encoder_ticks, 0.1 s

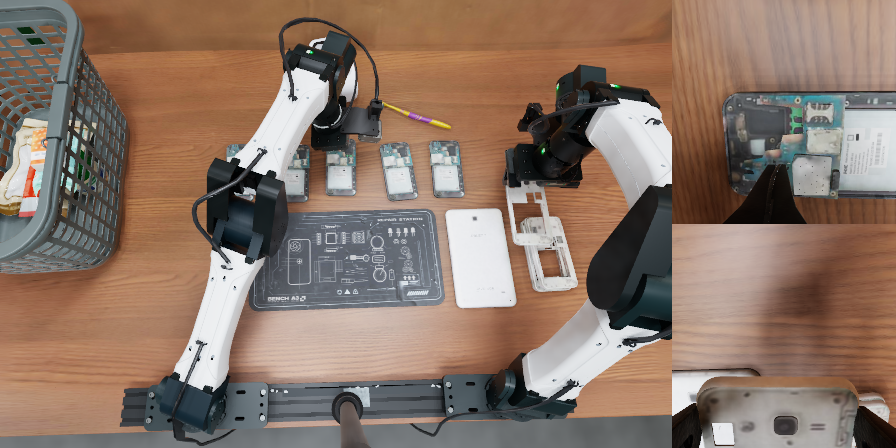R joints -12 114 86 -63 -1 -9, 368 -328 88, 4 0 -100, -5 -100 0, 69. L joints -22 157 148 -76 10 68, 486 16 41, 3 -20 -98, -100 4 -3, 0. Camera 63 32 783, 32 -1 -95, -3 -100 0
1915,3341,3029,1333,2040,1945,69,1800,3829,3734,1180,2159,2827,0

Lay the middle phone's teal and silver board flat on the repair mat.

1816,3216,2906,1357,2023,1802,58,1811,3861,3792,1159,2190,2854,0
